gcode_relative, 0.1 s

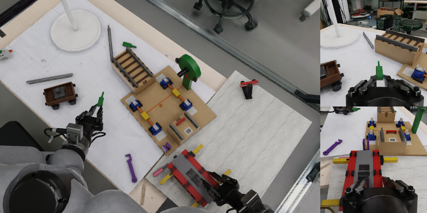R 294 13 53, 11 76 -64, 99 -15 0, 30. L 250 449 64, 74 42 -52, 48 -88 -3, 15. Camera 91 35 1016, 29 24 -93, 64 -77 0

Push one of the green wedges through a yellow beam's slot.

T1 G91 G1 X0.0 Y0.0 Z0.0 A0.0 B0.0 C0.0 S19.1
T2 G91 G1 X12.8 Y-7.0 Z7.4 A1.7 B-1.0 C-3.2 S0.0
